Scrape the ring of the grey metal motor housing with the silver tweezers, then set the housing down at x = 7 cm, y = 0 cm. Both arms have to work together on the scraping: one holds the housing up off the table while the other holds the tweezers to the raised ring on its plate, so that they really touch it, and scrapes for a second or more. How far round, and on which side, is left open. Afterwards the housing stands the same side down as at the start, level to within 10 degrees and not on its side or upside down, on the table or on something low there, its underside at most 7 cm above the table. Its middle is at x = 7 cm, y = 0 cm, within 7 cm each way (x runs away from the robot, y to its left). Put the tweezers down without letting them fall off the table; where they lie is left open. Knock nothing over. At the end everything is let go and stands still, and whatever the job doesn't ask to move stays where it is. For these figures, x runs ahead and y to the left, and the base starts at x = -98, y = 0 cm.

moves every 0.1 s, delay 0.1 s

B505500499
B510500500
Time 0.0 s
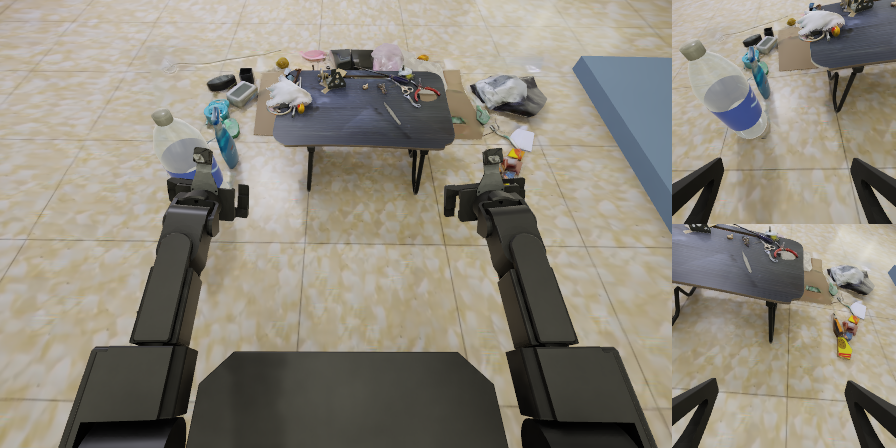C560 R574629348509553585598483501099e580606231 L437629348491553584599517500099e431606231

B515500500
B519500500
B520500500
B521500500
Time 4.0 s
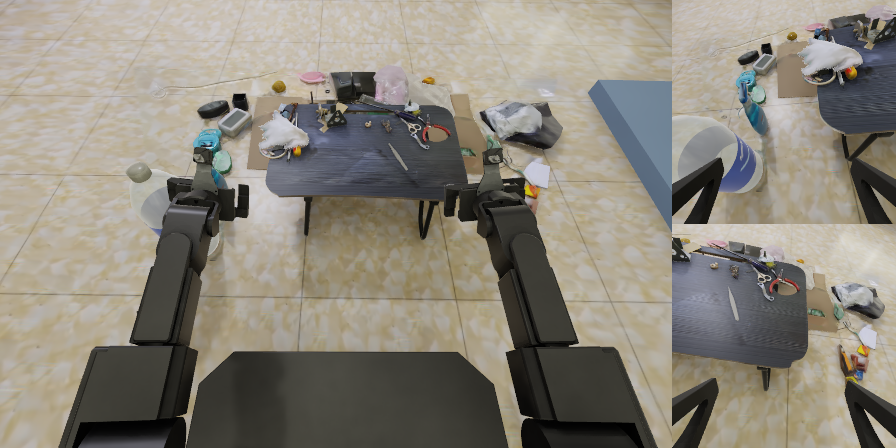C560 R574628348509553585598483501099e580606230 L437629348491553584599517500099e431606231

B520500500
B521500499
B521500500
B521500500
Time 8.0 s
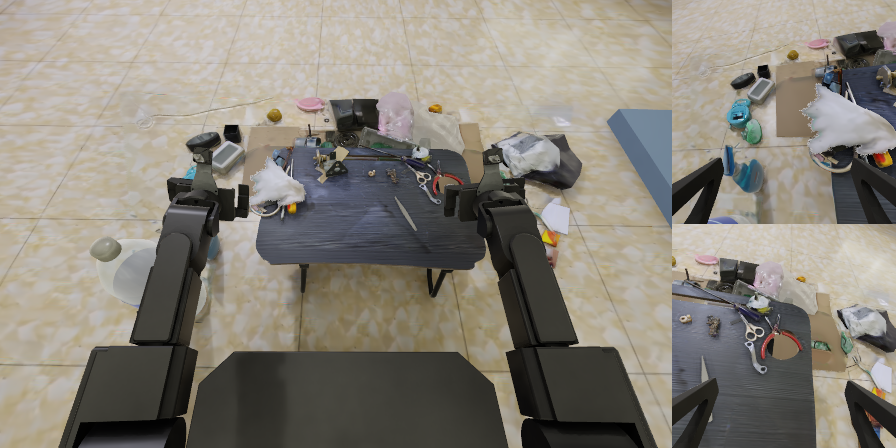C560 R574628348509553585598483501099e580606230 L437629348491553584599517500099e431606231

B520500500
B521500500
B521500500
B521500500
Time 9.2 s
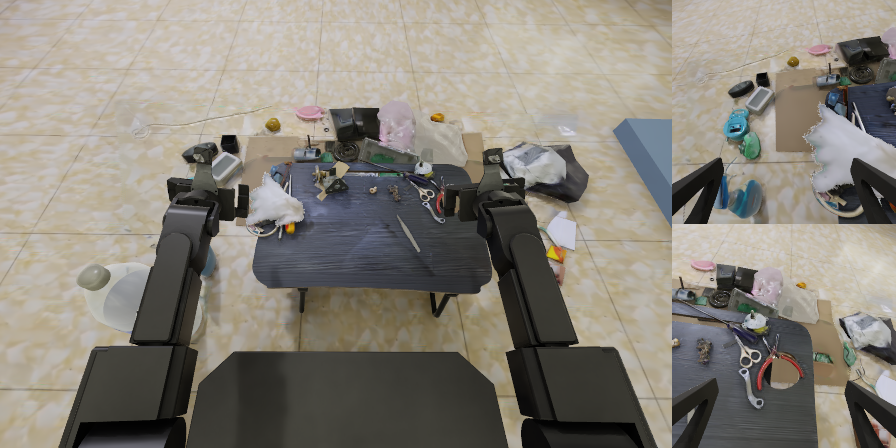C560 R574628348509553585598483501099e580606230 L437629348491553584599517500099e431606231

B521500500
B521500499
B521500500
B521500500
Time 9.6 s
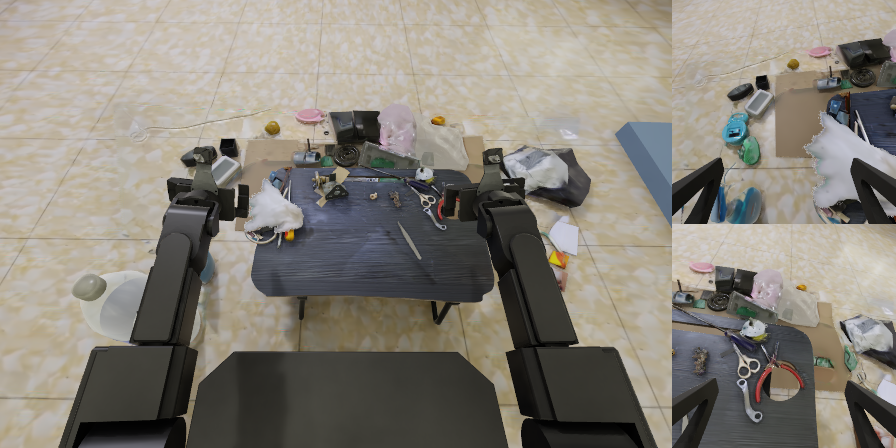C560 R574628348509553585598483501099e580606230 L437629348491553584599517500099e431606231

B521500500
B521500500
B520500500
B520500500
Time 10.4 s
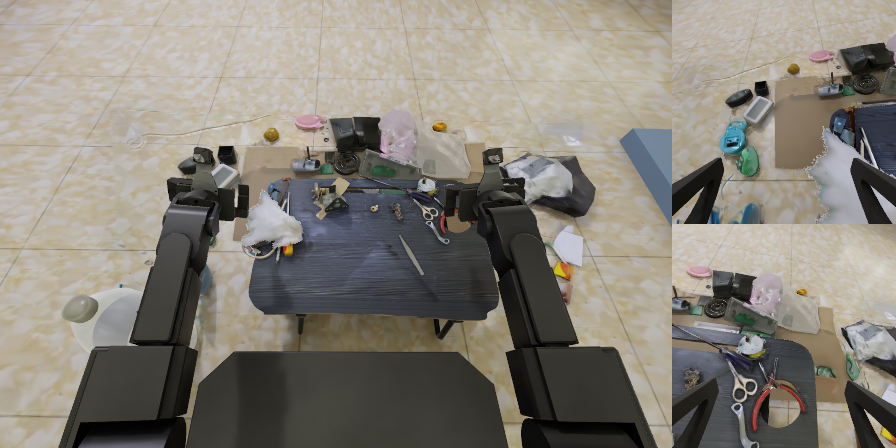C560 R574628348509553585598483501099e580606230 L437629348491553584599517500099e431606231

B516500500
B511500500
B506500500
hold
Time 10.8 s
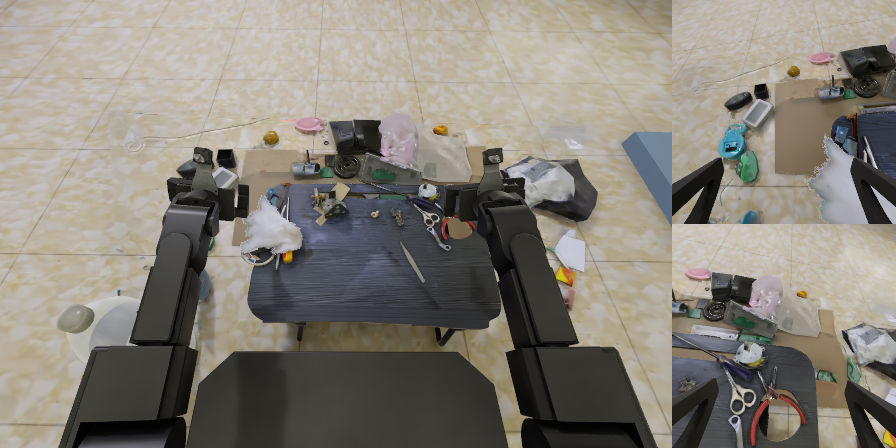C560 R574628348509553585598483501099e580606230 L437629348491553584599517500099e431606231

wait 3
R500508500e500507500 L500508500e500507500
R500515500e500514500 L500515500e500514500
R500522500e500521500 L500521500e500521500
R500527500e500527500 L500527500e500527500
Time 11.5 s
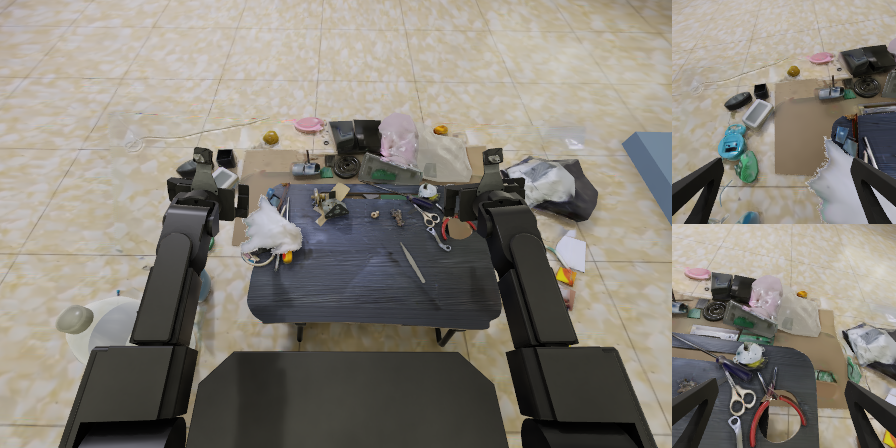C560 R574628348509553585598483501099e580606230 L437629348491553584599517500099e431606231

R500532500e500531500 L500531500e500531500
R500530500e500529500 L500529500e500529500
R500528499e500527500 L500528499e500527500
R500525499e500525500 L500525500e500525500
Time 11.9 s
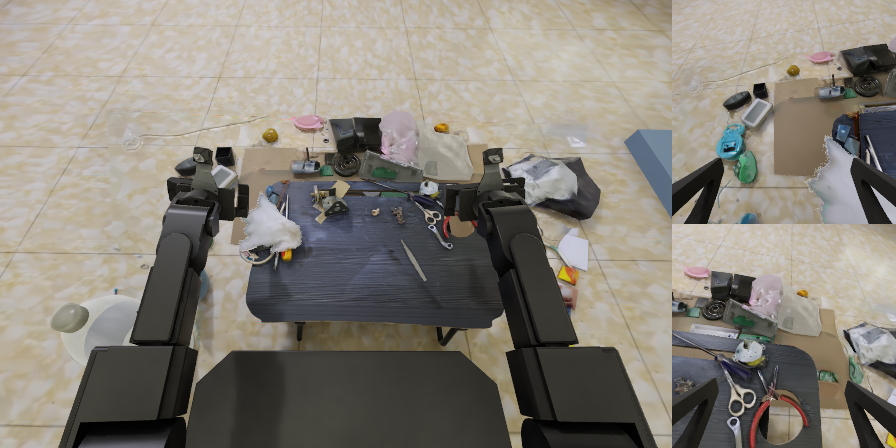C560 R574628348509552585598483501099e580606230 L437629349491553584599517500099e431606231

R500524500e500523500 L500523500e500523500
R500521500e500521500 L500521500e500521500
R500519500e500519500 L500520499e500519500
R500517500e500517500 L500517500e500517500
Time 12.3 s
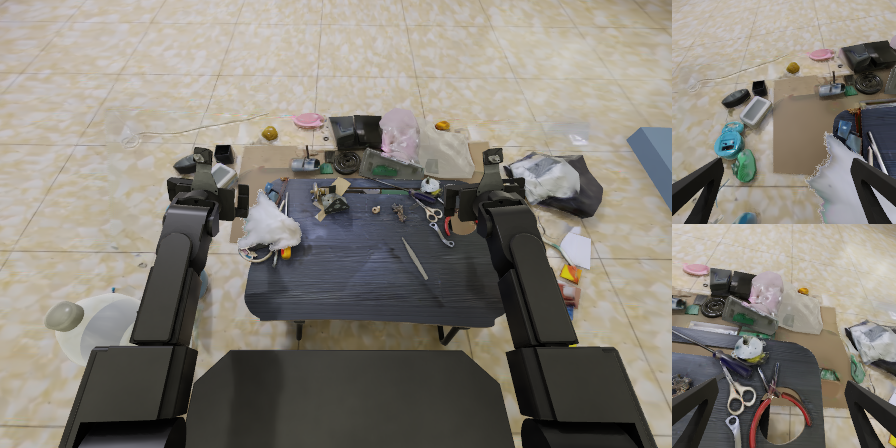C560 R574628348509553585598483501099e580606230 L437629348491553584599517500099e431606231

R500515500e500515500 L500515500e500515500
R500514500e500513500 L500513500e500513500
R500511500e500511500 L500511500e500511500
R500509500e500509500 L500509500e500509500
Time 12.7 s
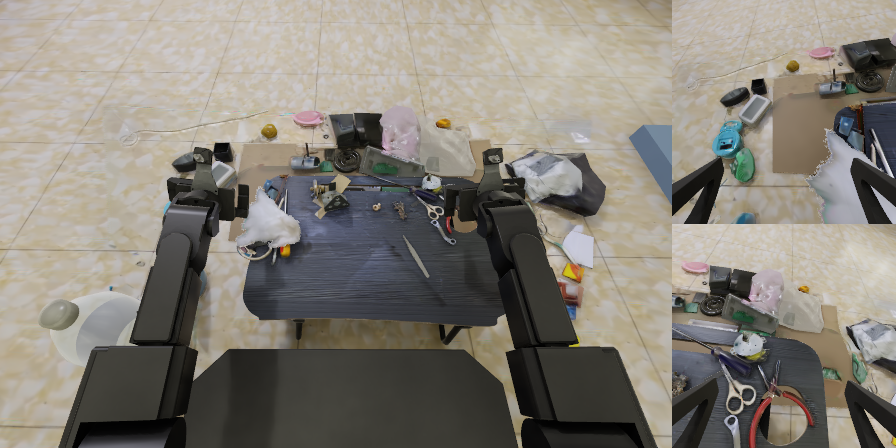C560 R574628348509553585598483501099e580606230 L437629349491553584599517500099e431606231

R500508500e500507500 L500508500e500507500
R500508499e500507500 L500508499e500507500
R500508500e500508500 L500508499e500508500
R500508499e500508500 L500508499e500508500
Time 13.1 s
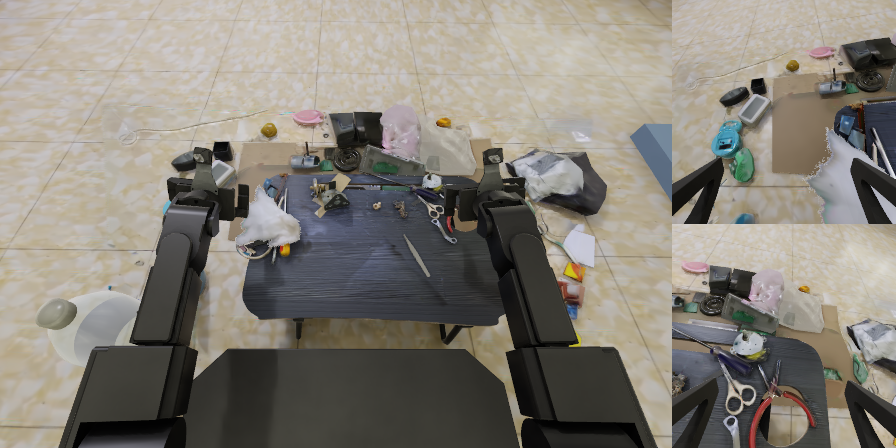C560 R574628348509552585598483501099e580606230 L437629349491553584599517500099e431606231

R500507499e500507500 L500507499e500507500
R500506500e500506500 L500506500e500506500
R500504500e500504501 L500505500e500504500
R500504500e500504500 L500504500e500504500
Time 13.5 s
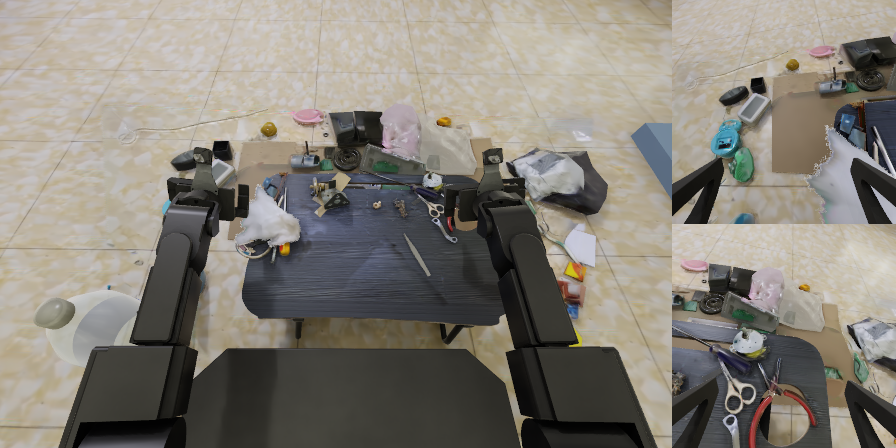C560 R574629348509553585598483501099e580606230 L437629349491553584599517500099e431606231

R500503500e500503500 L500504500e500503500
R500503500 L500504499
R500503500 L500504499
R500503500 L500504500
R500504499 L500503500
R500504499 L500502500
R500503500
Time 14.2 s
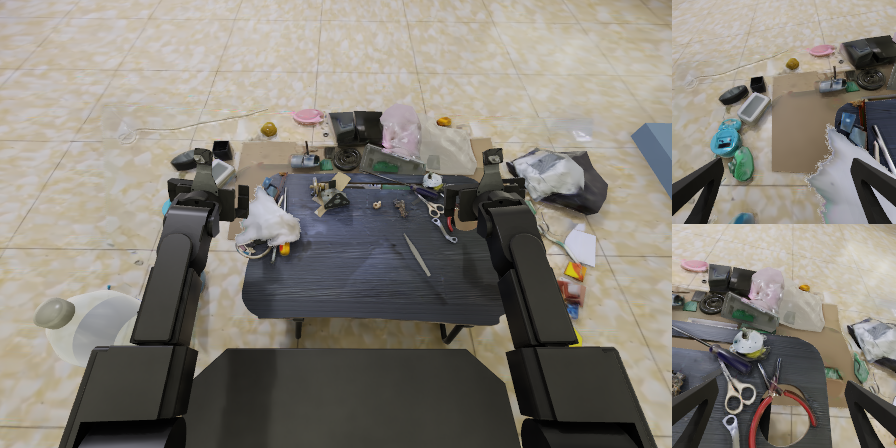C560 R574629348509553585598483501099e580606230 L437630348491553584599517500099e431606231

hold
hold
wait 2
R497502496500499501500 L506501500499504500500
R495503492500498501500 L512501501499508500500
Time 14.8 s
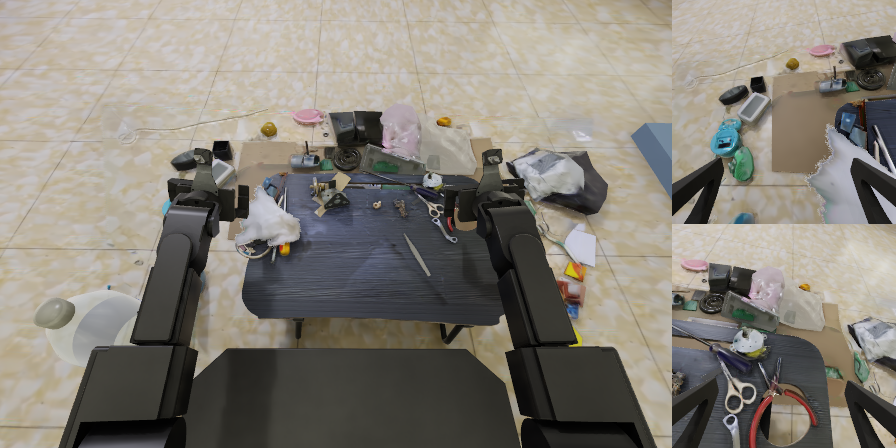C560 R574629348508553584598483501099e580606230 L437630348492554584599517499099e431606231

R492504488499496501489 L518499501499513499487
R489506482499495502489 L524499502498517499487
R488505479499495502484 L520496503498517501484
R486505477499494502490 L520495505498518501492
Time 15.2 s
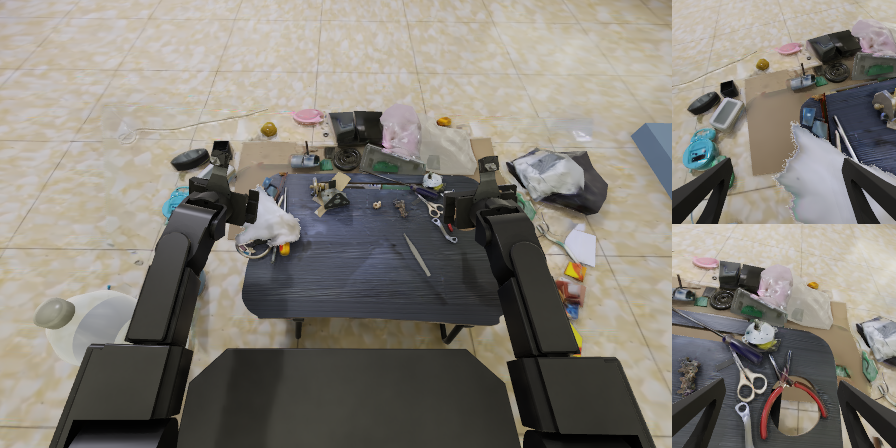C560 R570631344503554584599485506085e580606227 L448631348510556582597513479084e428605232

R485504477499492502484 L523498504498518501487
R485505476499492502489 L521500503497518501491
R487505476499493502482 L522501503496518500486
R484506475499493503488 L520501504497517501491
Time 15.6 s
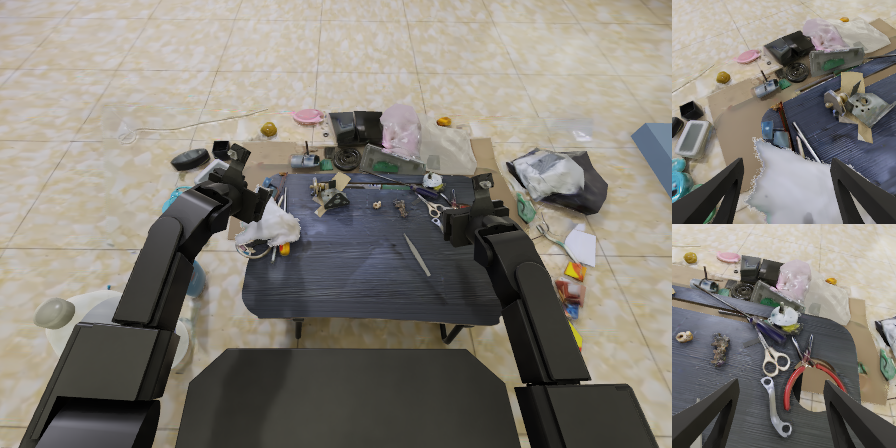C560 R564633336494556583598489515063e581606219 L459629348532559574588511453065e422602238

R485506476499493502481 L521501504497518501485
R485507476499492502488 L522503502497518501490
R486509476499492502490 L520504504497517501483
R487511476499493502500 L521505503497518500488
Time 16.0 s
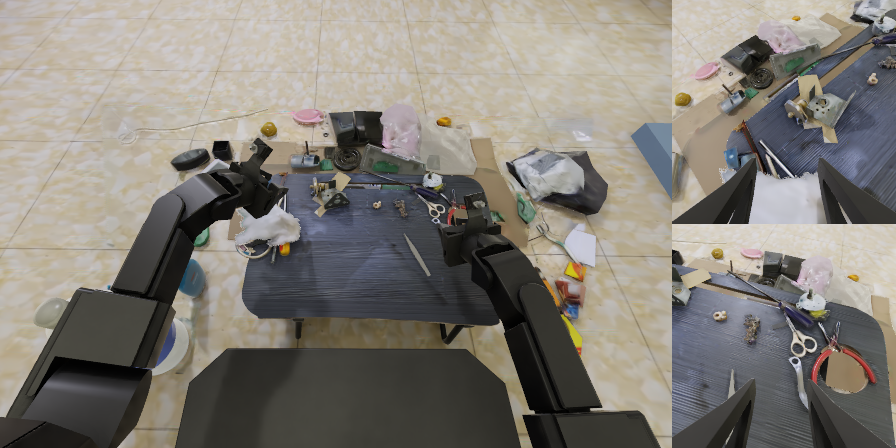C560 R558636328483556581597494524039e583605213 L471629349551561561572509431045e419598248

R486514476498494502500 L521507503496518500493
R486515477498494502500 L519508503496517501500
R487516480499494502500 L520511503496517501500
R491517482498495501500 L520512503496515501500
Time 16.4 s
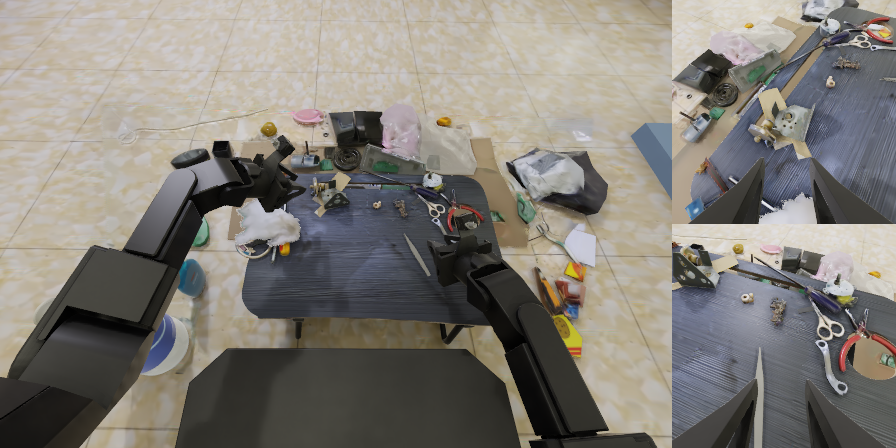C560 R553640320475556579595497532037e584604207 L482629349566562542550505414035e419593260

R495516486497497500500 L511511503497509501500
R497513488498498500500 L510511501497508500500
R497510490 L515511499498509500500
R497511490498497500500 L515509501498508501500
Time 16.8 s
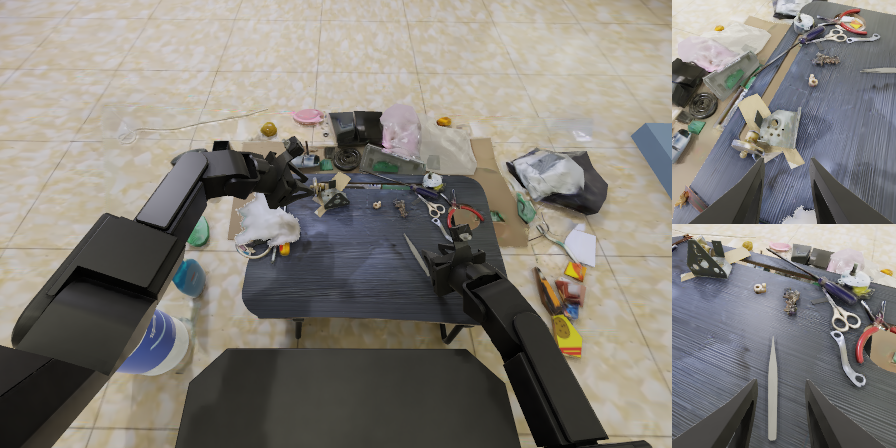C560 R550643317472556578594499535037e584603205 L486633350571563530537503407035e420588270

R497510490498497500500 L513505502498506500500
R499509492 L508506502498505500500
R499509492 L507507500499504501500
R498509491 L507506500499504501500
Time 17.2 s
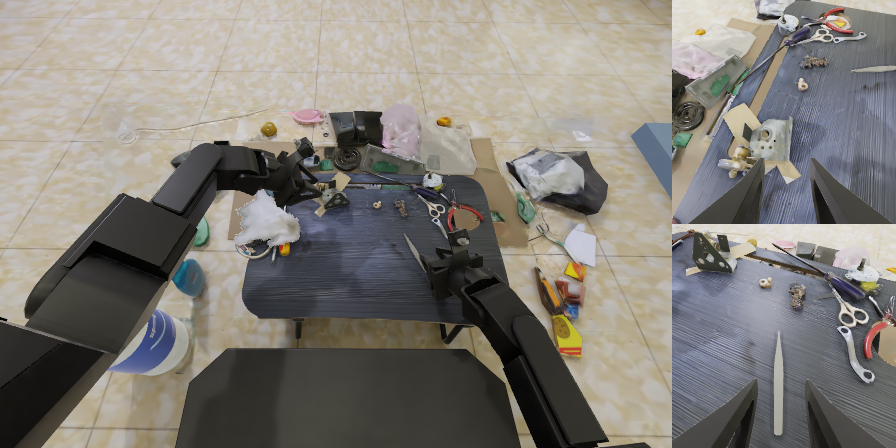C560 R549645315470556577593499536037e584603205 L491634350574564523529501404035e423585276

R497509491498498500500 L509505499499505500500
R497509491 L509504501499505500500
R498508493 L506503502499503500500
R499506494 L503503501
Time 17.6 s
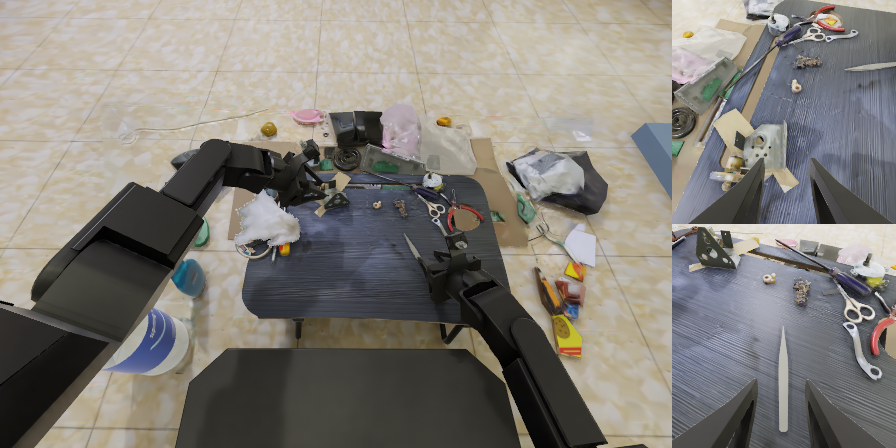C560 R549646314469556577593500537037e584603204 L493636350575564518523500403035e424583279

R499505494 L501503499
R500505494 L501502499
R500505494 L501502499
R500505494 L501502499
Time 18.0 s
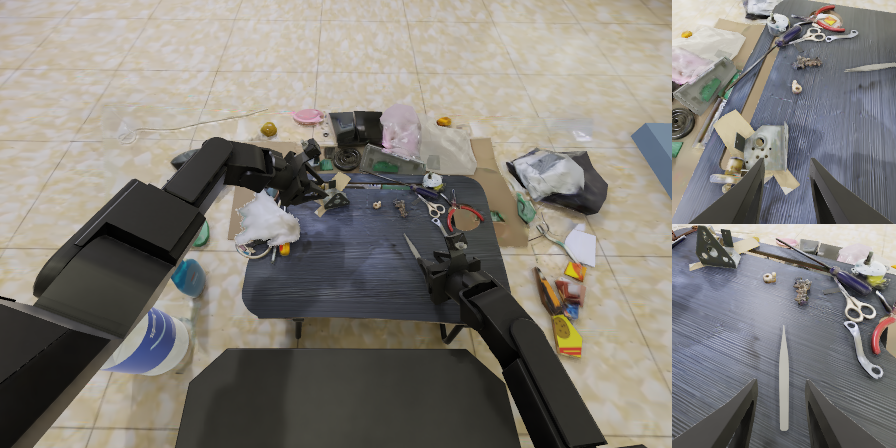C560 R548647314469557576593500537037e585603204 L494636350575564517523500403035e425582280

R500504496
R500502499
hold
hold
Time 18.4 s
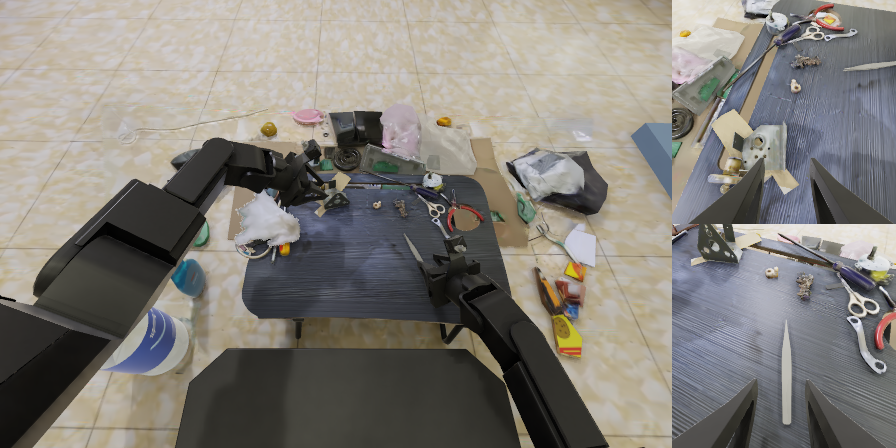C560 R548648313469557576593500538037e585603204 L494636350575564517522500403035e425582281

R498509507 L504505502
R496518514 L508510503
R496519514 L511515502
R497509516 L511516501
R496505511 L509517501
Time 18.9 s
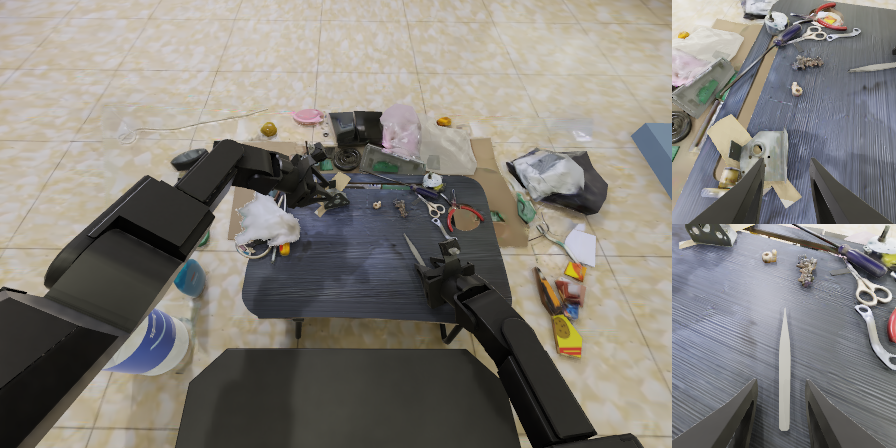C560 R549654314469559575592500538037e585603207 L497639351575564517522500402035e428581283

R496506508 L507515502
R496502508 L504510501
R496499509 L504508501
R496500509 L503509501
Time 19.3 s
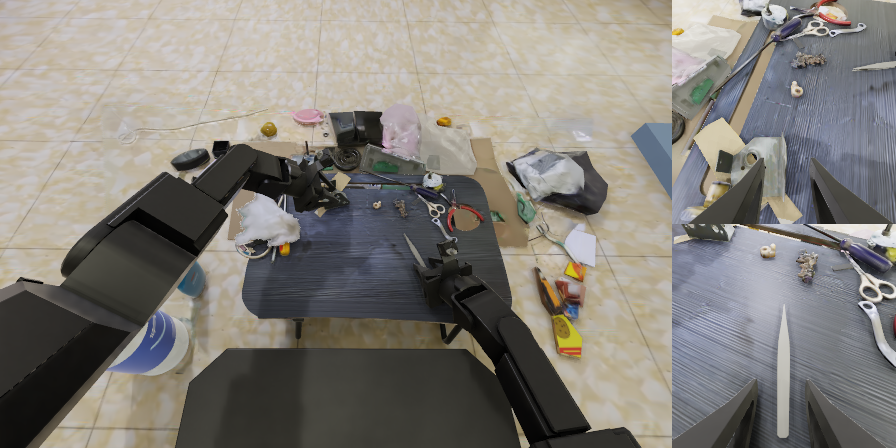C560 R549656315469559575592500538037e585604208 L500644351575564517522500402035e432580285

R496501508 L504509501
R496501507 L503507501
R496502507 L503507501
R496503507 L503508502
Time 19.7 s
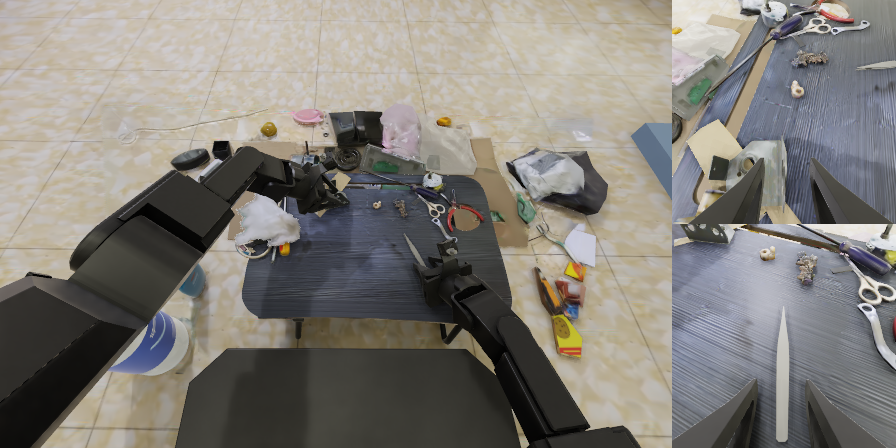C560 R548656315469558575592500538037e584604208 L502646352575564517522500402035e434580287

R496505507 L504509501
R496505506 L503506500
R496505505 L500504500
R496505505 L499502500
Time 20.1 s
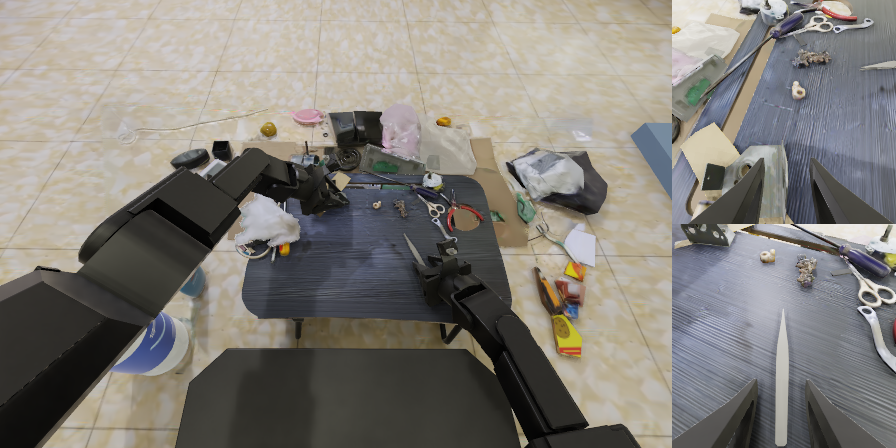C560 R548656316469557576592500539037e584604209 L503648352575564517522500402035e436579288

R496505504 L499502500
R496505504
R496505504
R496505504
R496505504
R496505504
R496505504
R496505504
R496505504
R496505504
R496505504
R496505504
R496505504
R496505504
R496505504
R496505504499501500464 L500501500500500500465
R496505504499501500464 L500501500500500500465
R498505504499501500479 L501501500500500500481
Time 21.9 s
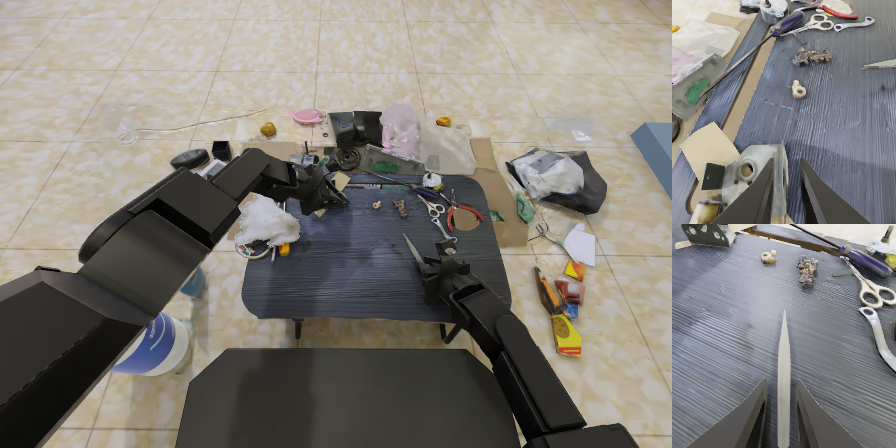C560 R548656316469557576592500538015e584604209 L503648352575564517522500402011e436579288

R497503504500500501493
R498504503499500500493 L500502500
R499504503499501500493 L499502499
R499504503 L499502500
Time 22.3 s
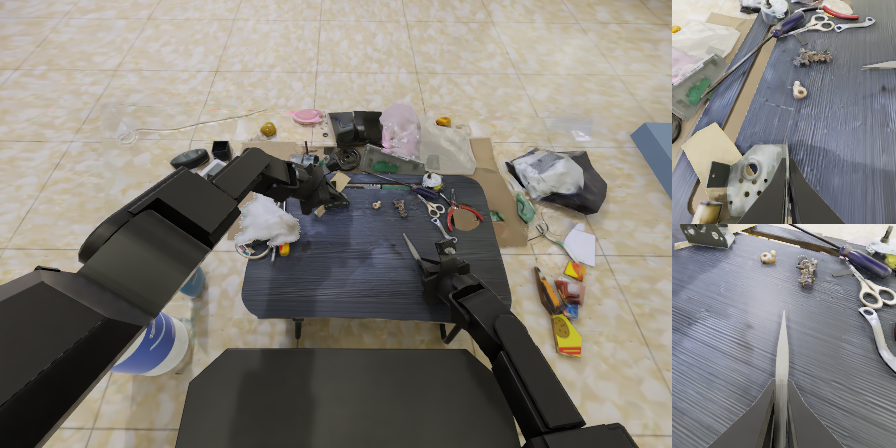C560 R548656316469557576592499538008e584604209 L503648352575564517522500402002e436579288

R499504503 L500502500
R498504503 L500502500
R498503503 L499502500
R499503503
R498504503
R499504503
R499504503
R498504503
R498504503
R499504503
R499504503
R499504503
R498504503
R499504503
R498504503
R498503503
R498504503
R498504503
R498504503
R499504503
R499504503
R499504503
R498504503
R499504503
R498490503 L500490500
R498477503 L500479500
R496464504497494501493 L505464498503501497499
R496455505495488502493 L501456499504501498499
R502458510496487500493 L504463489507501498499
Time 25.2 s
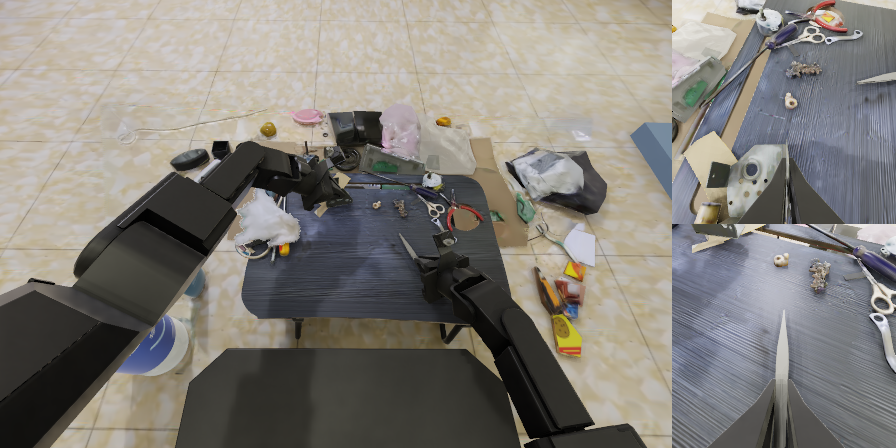C560 R545650314463564567590505544008e586603210 L504640350574566515522497402002e434582284

R502462516498488499493 L510472478510501498499
R499471516500492500493 L511486473507502498499
R498476512499492501493 L510492471507502498499
R495479506496490501493 L508491474509501499499
